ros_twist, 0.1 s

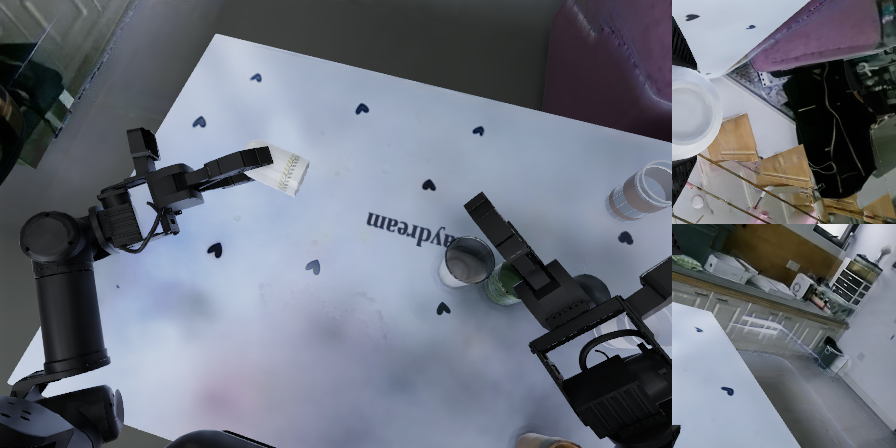R 427 -125 261, 73 60 -32, 13 -58 -80, 108. L 442 189 183, 57 -82 3, -25 -13 96, 62. Camera 176 -2 776, 31 9 -95, 29 -96 0

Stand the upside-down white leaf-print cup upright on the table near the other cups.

right_twist: {linear: {x: -0.008, y: 0.111, z: 0.003}, angular: {x: 0.40, y: 0.23, z: 0.00}}
right_gripper: {position: 0.108}
left_twist: {linear: {x: 0.014, y: -0.109, z: 0.028}, angular: {x: -0.69, y: 0.18, z: 0.11}}
left_gripper: {position: 0.021}
